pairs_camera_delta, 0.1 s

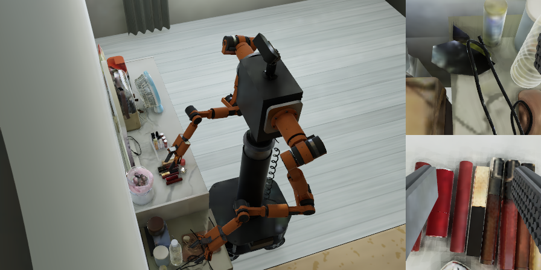R -187 163 2168, -49 74 47, -46 -67 59, 47. L -44 567 1858, -69 63 36, -30 -70 65, 72. Base. Camera 1839, 0 -66 -76

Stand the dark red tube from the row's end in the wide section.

R: position x=-7 y=+28 z=-20 rotation rx=+4.0 ry=+9.6 rz=-4.6 grip=+3 | L: position x=+0 y=+0 z=+0 rotation rx=+0.0 ry=+0.0 rz=-0.1 | base forward=+0 left=+0 turn_left=+0.0
